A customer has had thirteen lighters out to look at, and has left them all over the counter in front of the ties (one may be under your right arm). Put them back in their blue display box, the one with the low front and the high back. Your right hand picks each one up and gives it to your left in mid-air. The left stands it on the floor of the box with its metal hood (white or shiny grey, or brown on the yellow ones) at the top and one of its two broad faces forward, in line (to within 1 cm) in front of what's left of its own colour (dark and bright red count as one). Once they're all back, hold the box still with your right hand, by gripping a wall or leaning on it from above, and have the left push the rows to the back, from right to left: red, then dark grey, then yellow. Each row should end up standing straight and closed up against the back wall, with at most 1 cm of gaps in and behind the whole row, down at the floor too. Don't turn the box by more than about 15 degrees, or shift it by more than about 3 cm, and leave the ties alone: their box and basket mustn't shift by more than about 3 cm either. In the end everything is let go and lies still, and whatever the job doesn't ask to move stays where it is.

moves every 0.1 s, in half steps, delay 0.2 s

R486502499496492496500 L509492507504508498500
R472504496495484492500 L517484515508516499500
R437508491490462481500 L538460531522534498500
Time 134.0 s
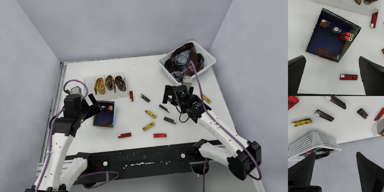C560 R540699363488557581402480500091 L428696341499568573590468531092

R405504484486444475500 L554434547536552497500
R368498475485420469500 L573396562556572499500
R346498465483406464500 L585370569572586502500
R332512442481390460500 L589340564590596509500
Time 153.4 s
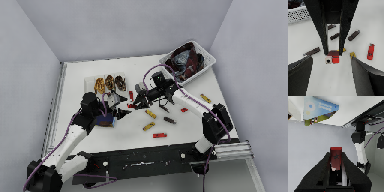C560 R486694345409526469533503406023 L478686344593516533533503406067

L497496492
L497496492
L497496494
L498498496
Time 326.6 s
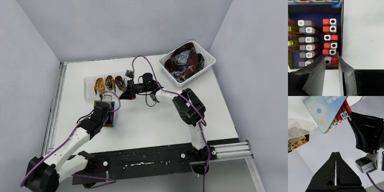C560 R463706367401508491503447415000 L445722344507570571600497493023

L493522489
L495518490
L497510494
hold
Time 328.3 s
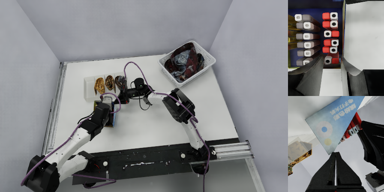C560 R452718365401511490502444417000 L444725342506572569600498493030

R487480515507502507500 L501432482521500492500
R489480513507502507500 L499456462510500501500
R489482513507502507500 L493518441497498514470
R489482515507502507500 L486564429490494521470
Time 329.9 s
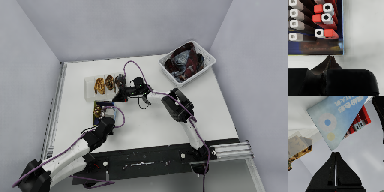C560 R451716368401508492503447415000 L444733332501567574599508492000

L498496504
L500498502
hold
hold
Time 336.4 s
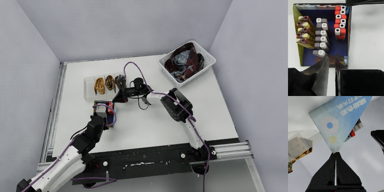C560 R450718368401507491504448415000 L436718336501550587600500498008

R504526496493500491500 L488586477468510517500
R504526496491500491500 L492572481475508516500
R504526496493500491500 L492560481481506512500
R504526496493500491500 L488546481487504509500
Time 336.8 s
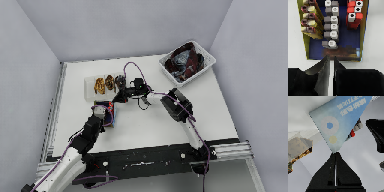C560 R450718368401507491504448415000 L434726335501559581600505495008

R504526496493500491500 L488544479487502509500
R504526496493500491500 L486546477487502509500
R504526496493500491500 L486548477485502509500
R504526496491500491500 L486542479485502509500
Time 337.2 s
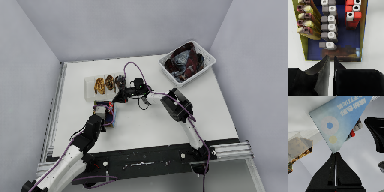C560 R450718368401507491504448415000 L435726335502559581600505494008

R504526496493500491500 L491526485489500507500
R504526496493500491500 L495514492494500503500
R504526496493500491500 L497510492
R504526496493500491500 L497508494
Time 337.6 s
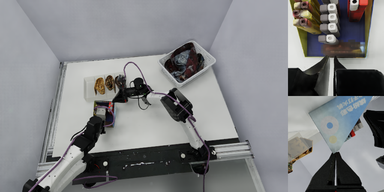C560 R450718368401507491504448415000 L433730334500563578599508493008

R504526496493500491500 L498504496
R502526496493500491500
R504526496493500491500
R504526496493500491500
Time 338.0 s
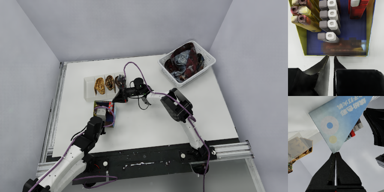C560 R450718368401507491504448415000 L433731333500564577599509493008

R504526496493500491500
R504526496491500491500
R504526496491500491500 L502502504
R504526496493500491500 L501506508500500502500
R502526496493500491500 L503516516498498504500
R504526496493500491500 L502522524496498506500
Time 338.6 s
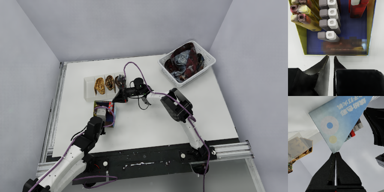C560 R450718368401507491504448415000 L433732333500564577599509493008

R504526496493500491500 L503524532498498506500
R504526496493500491500 L503520538502498504500
R504526496491500491500 L504512545508498501500
R504526496491500491500 L502514542506498500500
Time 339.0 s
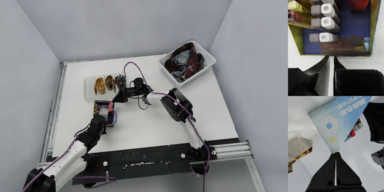C560 R450718368401507492503448415000 L433736335497568573599513492007

R504524496493500493500 L503512538508500501500
R502516498496500496500 L503504536510502501500
R502510500 L508488545518502500500
R502510502 L510478553522502496500
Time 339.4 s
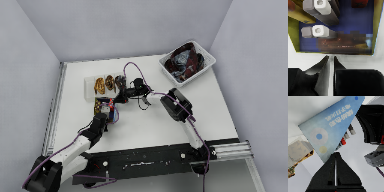C560 R451720368401509490503446416000 L433741338494570572598516492007

R502506502 L509476559524502496500
R500498504 L507474561526502496500
R498492504 L509472557526502498500
R498486504 L509472555524502498500
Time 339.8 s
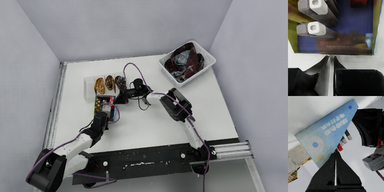C560 R451723367401512490501443418000 L433741343495566575598517492007

R498480502506500504500 L508472551524502496500
R496476502505500506500 L506472547522500496500
R496474500505498506500 L505472539520500496500
R496472502505498506500 L505472533518500496500
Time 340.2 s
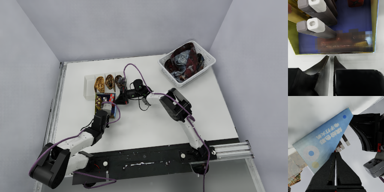C560 R451725368401514492498443418000 L434741347495562578598518491007

R496472502505498506500 L506472529516500495500
R496472500505498506500 L504474526516498495500
R496474500505498506500 L504474526514498495500
R496474500505498506500 L504474526514498495500
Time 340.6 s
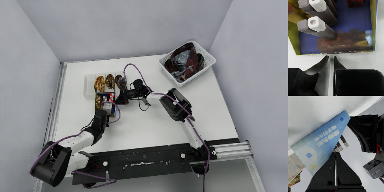C560 R451725368401514492498443418000 L434740347496561579598518491007

R498476500503498506500 L504476524514498495500
R498480500 L504478522512500497500
R498482500 L505482516510500497500
R498484500 L503490510
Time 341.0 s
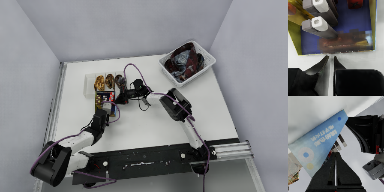C560 R451724368401512492500444417000 L434739349496558581598517492007

R500486500 L502494504
R500488500
R498488502 L498506496
R498492502 L499506494
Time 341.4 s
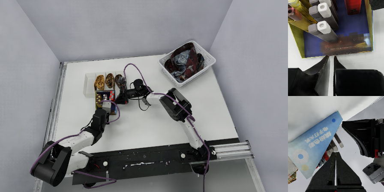C560 R451723368401511491501444417000 L435737351497554584598516493007

R500498502 L499506494
L499506494
L499506494
L499506494
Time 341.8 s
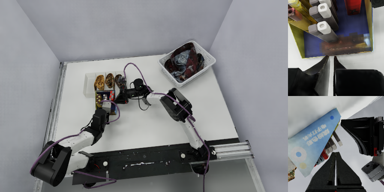C560 R451722368401511491501445417000 L434737351497555584598516493007

L498506496
L498506496
L498506496
L498504498
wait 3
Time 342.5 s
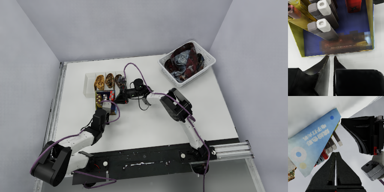C560 R451722368401510491501445417000 L434737351497556583598517493007

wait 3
R504492498 L502492500
R508480497 L502484498
R528460496 L502470496500500500540
R547442494 L502454496502500498540
R573446496 L504450498502500498538
R592464500496500496500 L504458496498500498511
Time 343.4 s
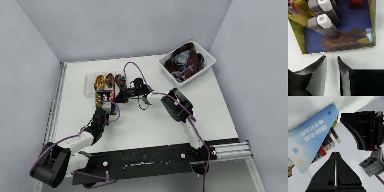C560 R452716368401509491503446416000 L434736350496557582598517493046

R598494498493500491500 L504480498486498497507
R597514494491500489500 L506492502478496494500
R577526486489498489500 L507498509471492488500
R562528481491496491500 L509504509465490483500
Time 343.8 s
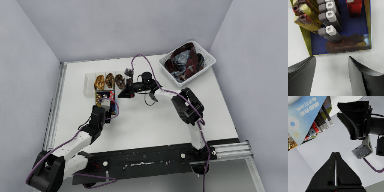C560 R465705370400507493502448415000 L434730351496558581598517493056

R540528483493496493500 L510508505459490481500
R526534482493496493500 L512506499456488478500
R517536485493498493500 L513506493456488478500
R515536489493500493500 L511506489458486478500
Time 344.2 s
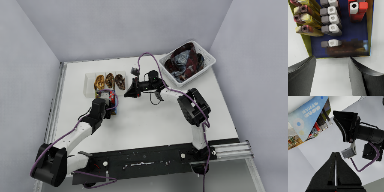C560 R471704369401507492503447415000 L434728355495570571599510497056

R515534489493500493500 L509512485461488481500
R513534491495500494500 L509518485467488481500
R511528493495500494500 L509524489477492486500
R508516499 L510528495485494489500
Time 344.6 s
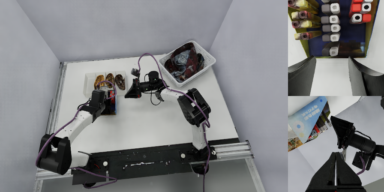C560 R472706368401508491503446416000 L434728357497582558600503502056

R504510500 L510526501493498491500
R502506500 L509522509497498494500
R500504498 L509512511500498494500
L509508513502498494500
